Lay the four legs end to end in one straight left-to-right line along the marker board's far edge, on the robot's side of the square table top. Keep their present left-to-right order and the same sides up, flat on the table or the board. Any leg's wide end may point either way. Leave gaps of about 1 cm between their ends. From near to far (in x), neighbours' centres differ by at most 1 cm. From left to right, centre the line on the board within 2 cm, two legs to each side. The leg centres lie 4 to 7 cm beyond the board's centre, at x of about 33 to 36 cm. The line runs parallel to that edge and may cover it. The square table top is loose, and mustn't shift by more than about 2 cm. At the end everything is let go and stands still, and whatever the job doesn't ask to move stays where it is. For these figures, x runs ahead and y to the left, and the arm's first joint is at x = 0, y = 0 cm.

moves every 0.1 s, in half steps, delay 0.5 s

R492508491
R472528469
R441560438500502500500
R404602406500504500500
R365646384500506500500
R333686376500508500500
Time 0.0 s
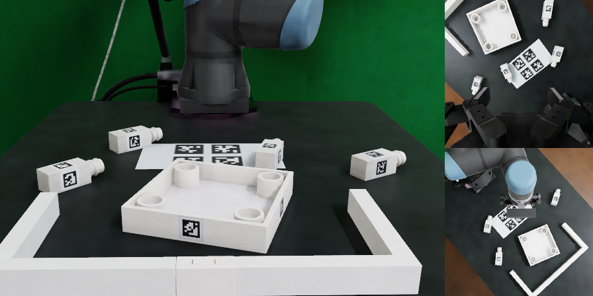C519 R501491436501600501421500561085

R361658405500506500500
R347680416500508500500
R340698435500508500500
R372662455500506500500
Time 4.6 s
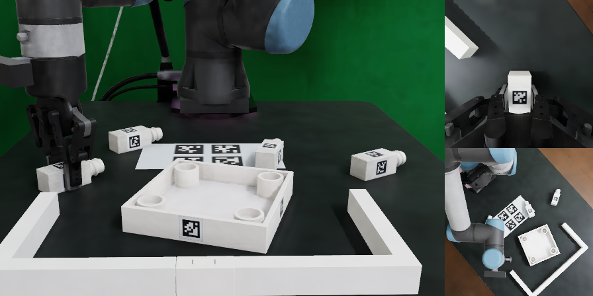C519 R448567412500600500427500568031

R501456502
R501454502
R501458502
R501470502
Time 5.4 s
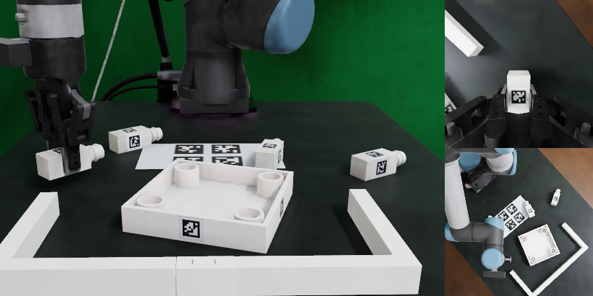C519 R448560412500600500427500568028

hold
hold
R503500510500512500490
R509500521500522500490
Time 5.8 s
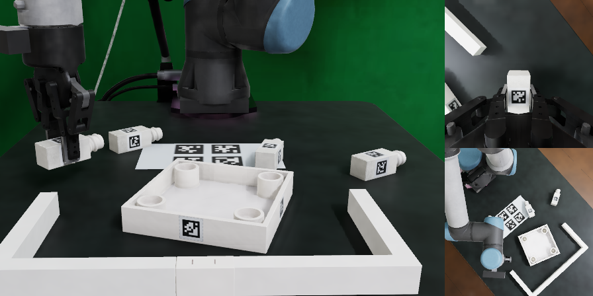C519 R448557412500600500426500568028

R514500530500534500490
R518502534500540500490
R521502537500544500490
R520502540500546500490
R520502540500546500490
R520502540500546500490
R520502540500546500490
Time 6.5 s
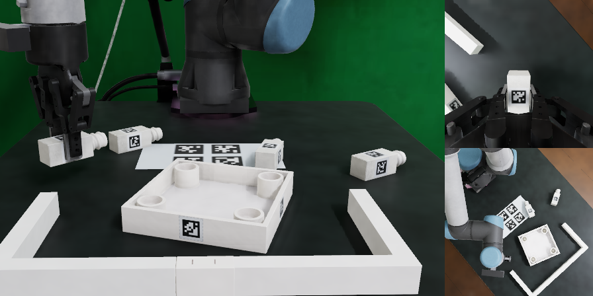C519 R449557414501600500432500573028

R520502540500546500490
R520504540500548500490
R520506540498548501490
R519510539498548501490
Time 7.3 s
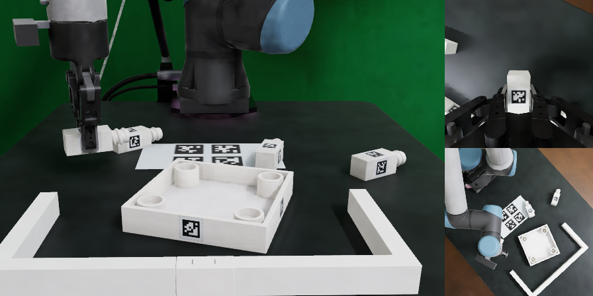C519 R454557423501600500463500593028

R507540515500530500490
R505544509500520500490
R502544506500512500490
R501538504
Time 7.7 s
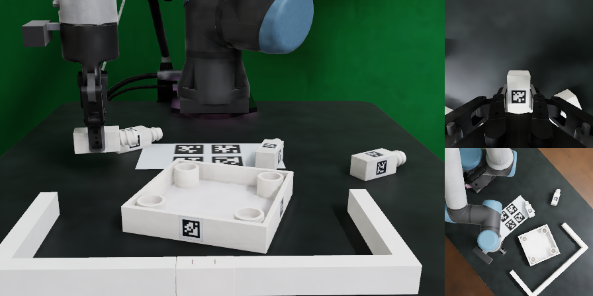C519 R456559427500600500482500598028

R503526503500502500527
R503516503502502499527
R503506503502500499527
R503500503502500499527
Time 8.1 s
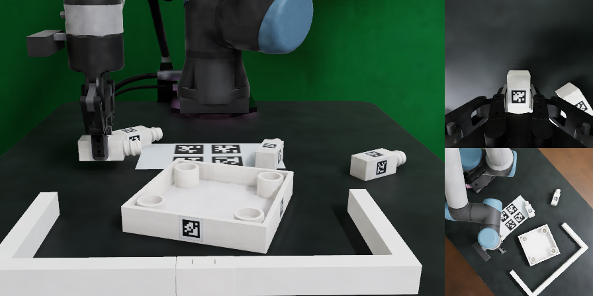C519 R457562429500600500494500600028

R503486503500500500526
R501474502500500500510
R500464500
R500458500
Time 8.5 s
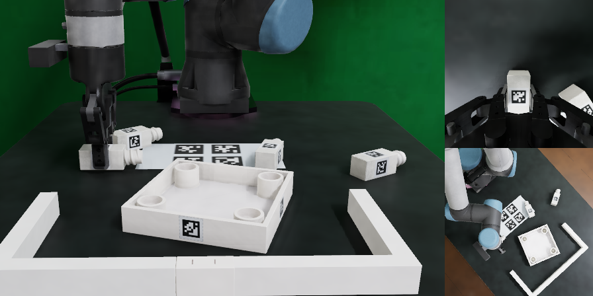C519 R457566429500600499497501600029

R500454500
R500458500
R500468500
R500480500
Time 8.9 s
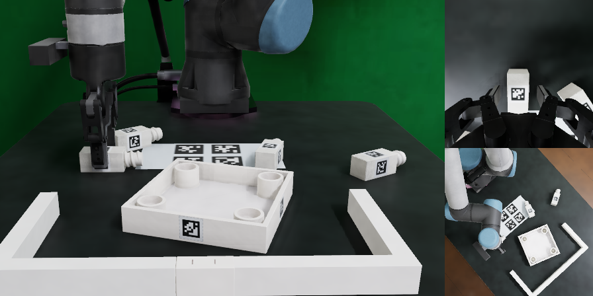C519 R457564430500600500497500600055

R500490500
R500496500
hold
hold
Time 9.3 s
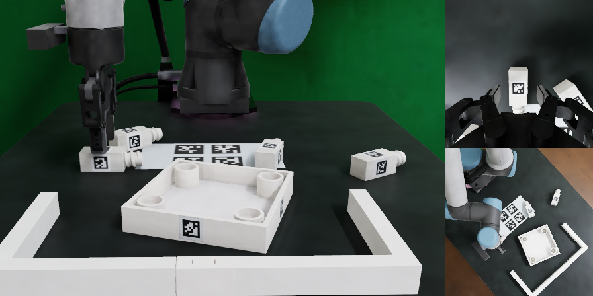C519 R457559430500600500497500600054

hold
R501500504502498499500
R500500513503490497500
R502500527505480496500
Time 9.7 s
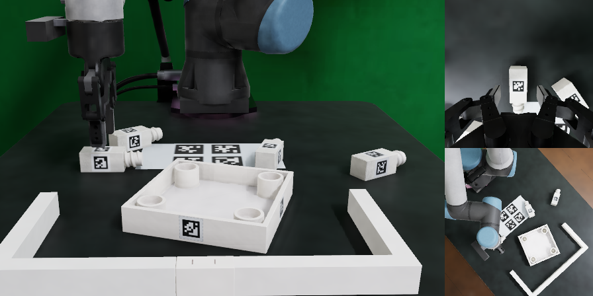C519 R457557430500600500497500600054

R503500544508468494500
R506500560511454491500
R512502574513444487500
R515502584514436483500
R519502588513432481500
R521502589512432480500
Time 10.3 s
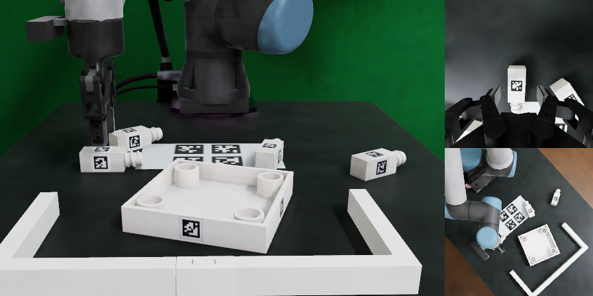C519 R457557431501600501493499600054

R523500585511434478500
R524500576509440480500
R522500565507450481500
R518502550506462485500
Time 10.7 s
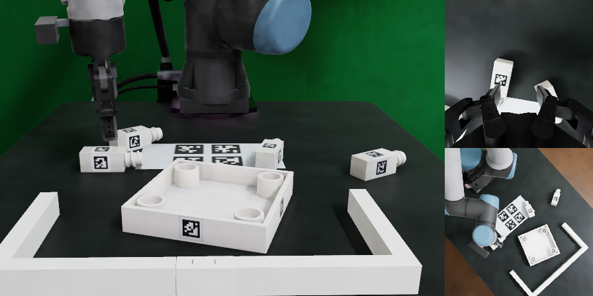C519 R458557438505600506472496596054

R512502534502476490500
R508502522502486493500
R505502512500492497500
R504502507
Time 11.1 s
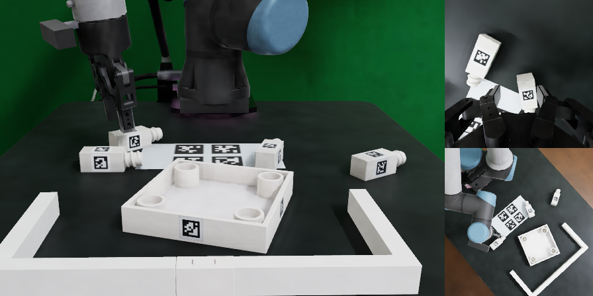C519 R460557448510599513446495584054

R502502506
R503502503
R503502503
hold
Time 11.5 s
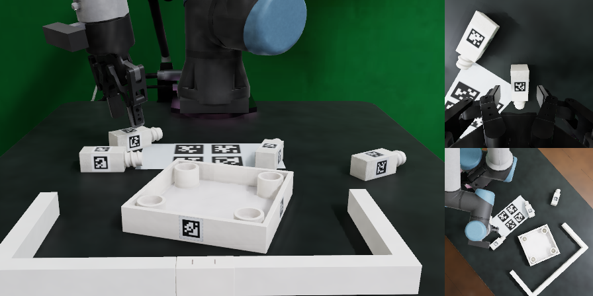C519 R462557453513598515436497577054

hold
hold
hold
hold
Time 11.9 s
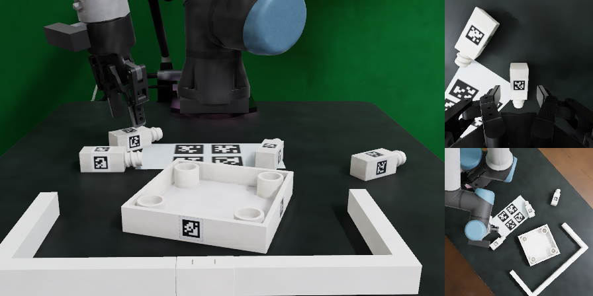C519 R462557453514598516435497576054

R497510500501502502500
R497520500504502502500
R497530500
R500538500505502503500
R500542500
R503544500
R503544500
R503544500
R503534500
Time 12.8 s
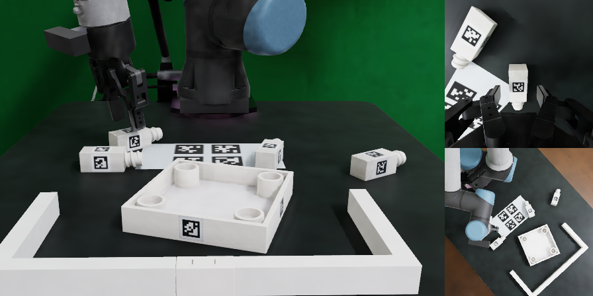C519 R462559454513598517436496576054

R503522500502500499480
R503512500502500499480
R503502500502498499476
R503498500502498499476
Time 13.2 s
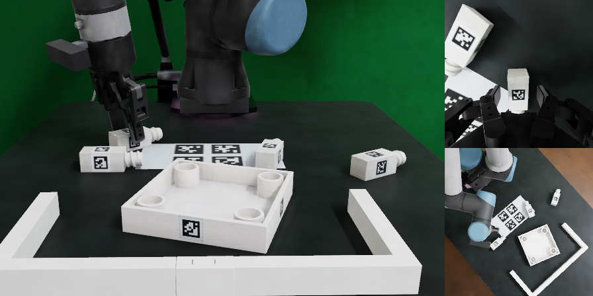C519 R461563454512598518436494577054

R503494500500498500480
R504488499503500500491
R504486499501500502468
R503484497500500500469
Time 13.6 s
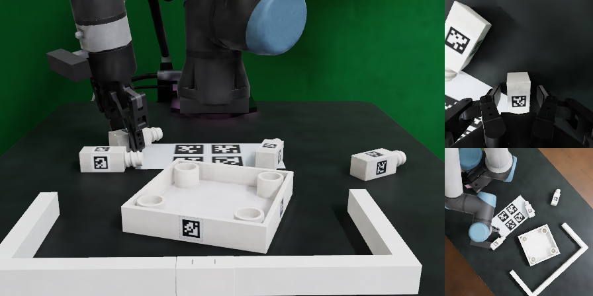C519 R461567454512598518436494577054

R502476499500500500472
R502468499500498500472
R502460499500498500472
R500454497
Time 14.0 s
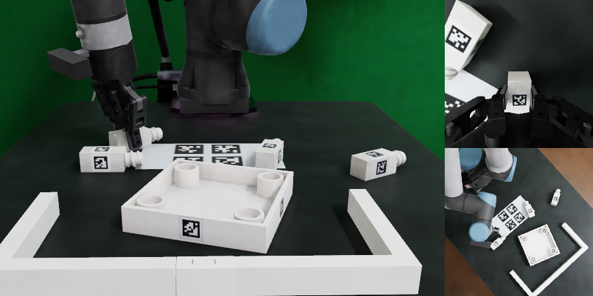C519 R462566454512598518436494577029

R500450497
R500454497
R500466497
R502478499
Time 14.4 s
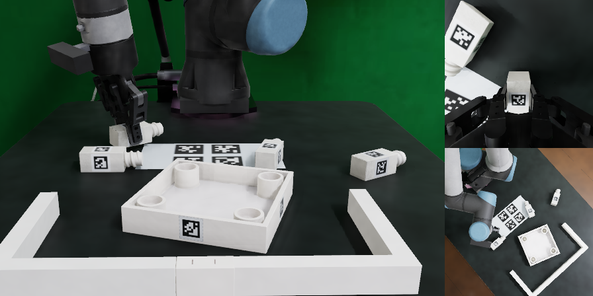C519 R462563454512598518436493577028

R502488499
R502494499
R502496499
hold
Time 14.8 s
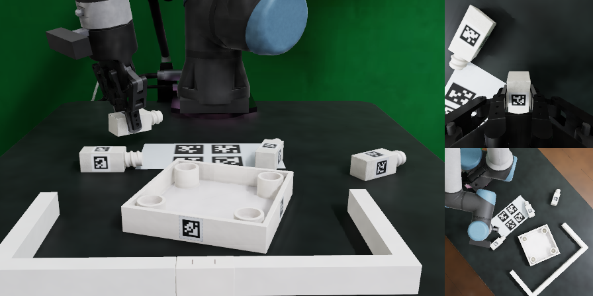C519 R462559454512598518436493577028

hold
hold
hold
hold
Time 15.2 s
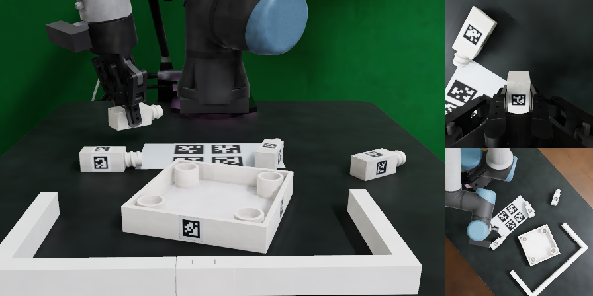C519 R462556454512598518436493577028

hold
R507500489500508500490
R515500480500516500490
R520500473499522498490
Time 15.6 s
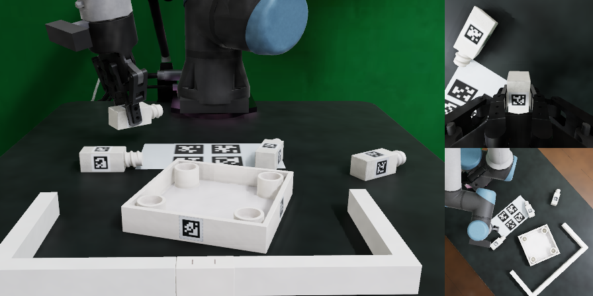C519 R462556453512598518436493576028

R526502468499526498490
R530502465499528498490
R530502465499528498490
R532502463499530498490
R532502463499530498490
R532502463499530498490
R532502463499530498490
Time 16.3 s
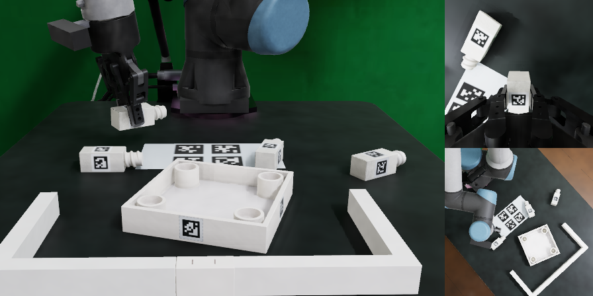C519 R464556451513598517442494581028

R531502462499530498490
R531502462499530498490
R531502462499530498490
R531502462499530498490
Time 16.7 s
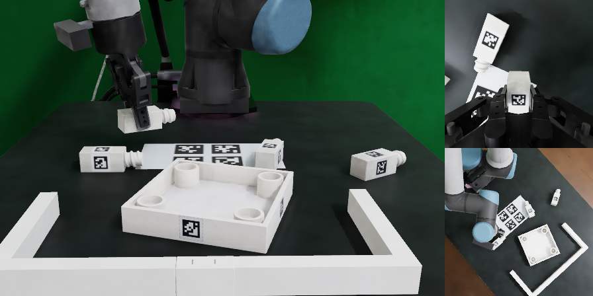C519 R467556447515598515450494587028

R531502462499530498490
R531502462499530498490
R531502462499530498490
R531504462499530498490
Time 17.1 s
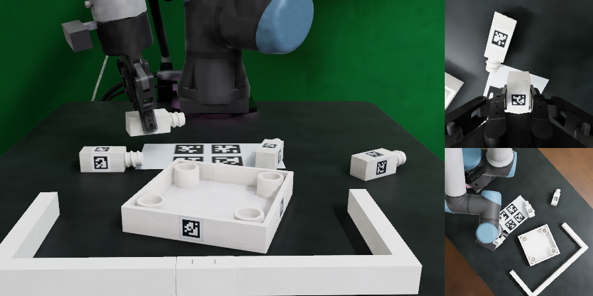C519 R471556442517598512463495593028

R531506462497530500490
R529508460497532500490
R528510464497530500490
R521520472499524498490
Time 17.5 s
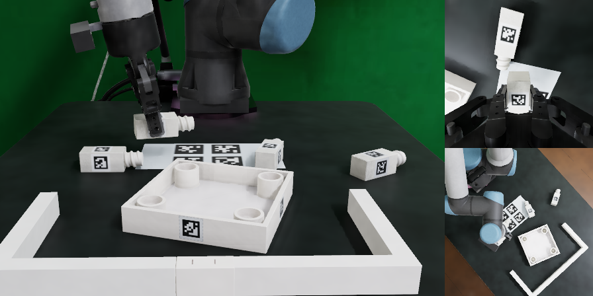C519 R475556437519598510474495597028

R515532480499518498490
R510538487499514498490
R506544492500510500490
R505544496
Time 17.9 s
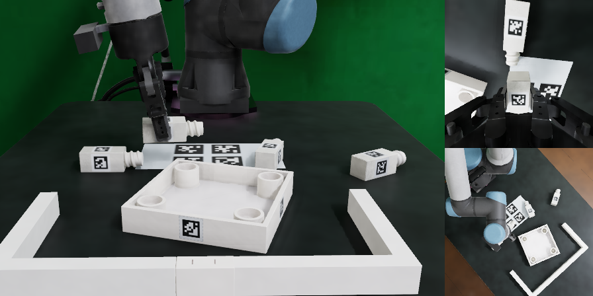C519 R479556433520598507487496599028

R504544499
R504540502
R503528503502500499519
R503518503502500499519
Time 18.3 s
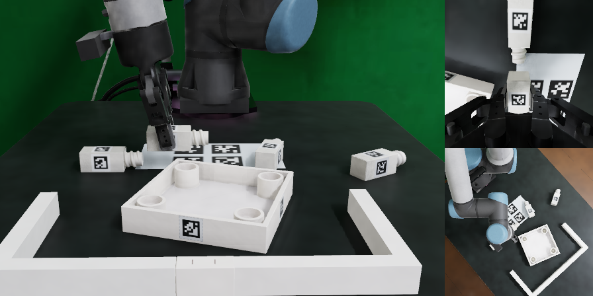C519 R480559430520598504495497600028

R503506503502500499519
R503500503500500500519
R501486502500500500519
R501474502
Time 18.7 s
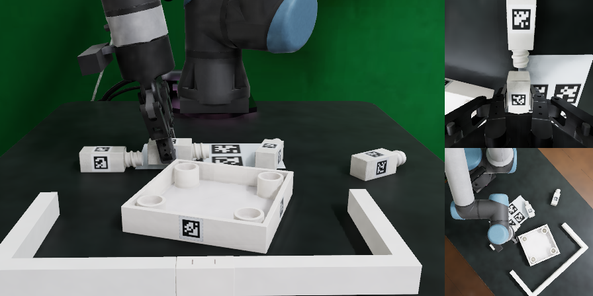C519 R481563429520598504497497600028

R501464502
R501458502
R501454502
R501460502
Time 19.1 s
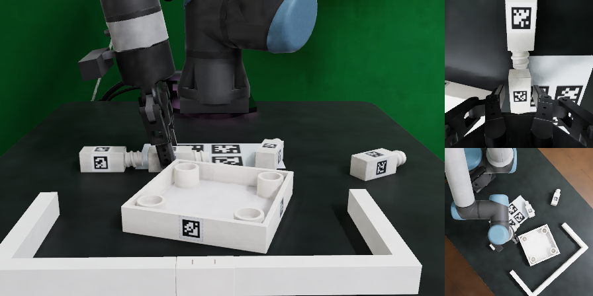C519 R481564430521598504497497600043

R500472500
R500482500
R500492500
R500496500
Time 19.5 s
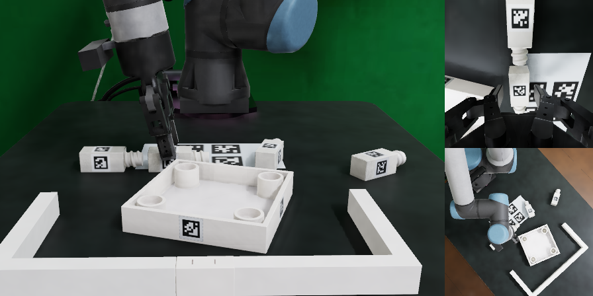C519 R481561430520598504497497600047

hold
hold
hold
R506500501500494500500
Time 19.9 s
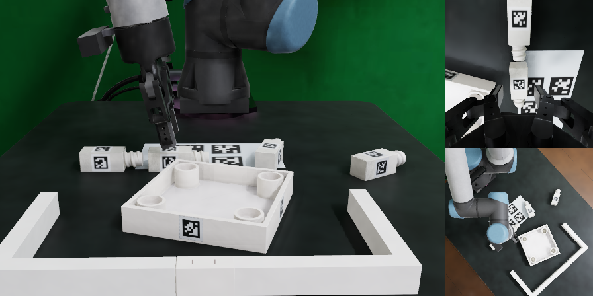C519 R481557430520598504497497600047

R523502499497480503500
R548502499494456505500
R577504499489430509500
R603506503486404511500
R626506508483382514500
R639506515483368517500
R644504521481362518500
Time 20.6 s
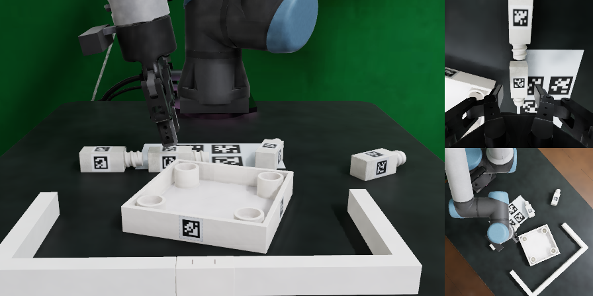C519 R482556430520598504494497600047

R642502528483364517500
R629502531484374516500
R609502532487392513500
R581502526490418510500
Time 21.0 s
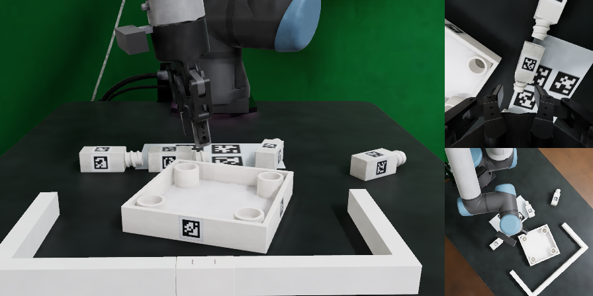C519 R493557430514599505459501591047

R555502519494446508500
R531500513495468504500
R516500507497484503500
R507502505498492501500
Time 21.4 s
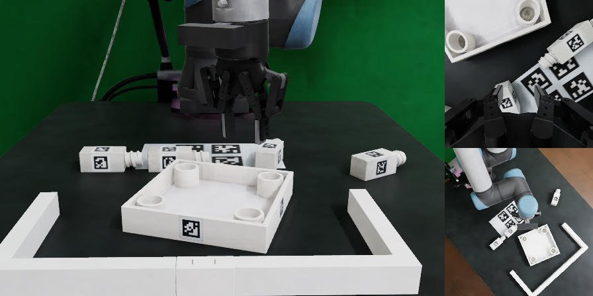C519 R510557432504600503417502556047

R503502503
hold
hold
hold
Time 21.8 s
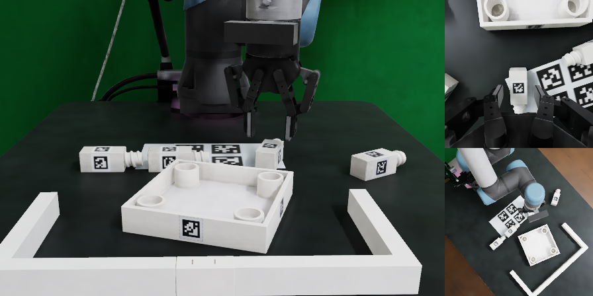C519 R517557434501600501405500532047

hold
hold
hold
R499510498500502500508
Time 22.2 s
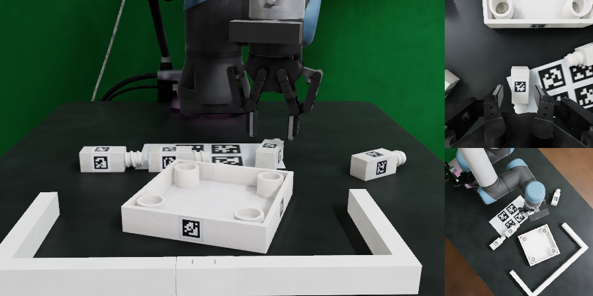C519 R518557435500600500404500529047

R497520500500502500508
R497532500500502500508
R497538500502502499508
R497542500
R497544500
R497544500
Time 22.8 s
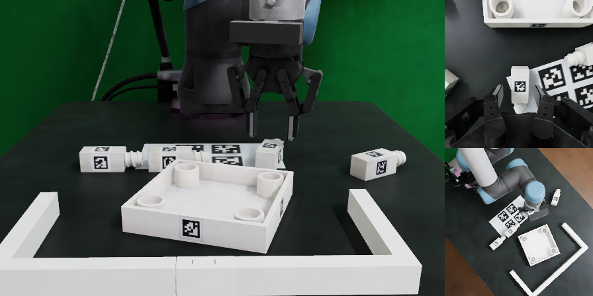C519 R518557435500600500404500529047

R497544500
R497534500
R499522498500500500480
R500510500500500500480
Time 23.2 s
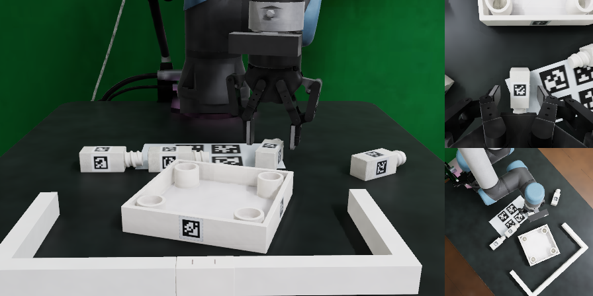C519 R518561435500600500404500529055

R500502500500500500476
R500496500500500500476
R500494500500500500480
R500490500500500500491
